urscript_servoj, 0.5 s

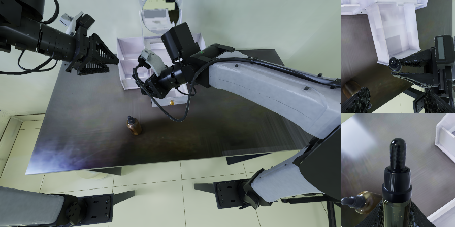R joints 32 102 80 -30 -31 -9, 342 42 177, 18 71 -68, 82 -49 -30, 23. L joints -6 99 103 -72 41 -11, 361 129 275, 19 -68 -70, -15 -73 67, 54. Camera 55 1 568, 44 -8 -90, -9 -99 4
servoj([0.5663, 1.7851, 1.4024, -0.5241, -0.5346, -0.1558]) # right
rq_move(193) # right
servoj([-0.1092, 1.7360, 1.7987, -1.2644, 0.7209, -0.1862]) # left
rq_move(110) # left

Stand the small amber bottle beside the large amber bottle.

servoj([0.5687, 1.7527, 1.4129, -0.4934, -0.5519, -0.1376]) # right
rq_move(211) # right
servoj([-0.1277, 1.7601, 1.8043, -1.2896, 0.7569, -0.1635]) # left
rq_move(113) # left
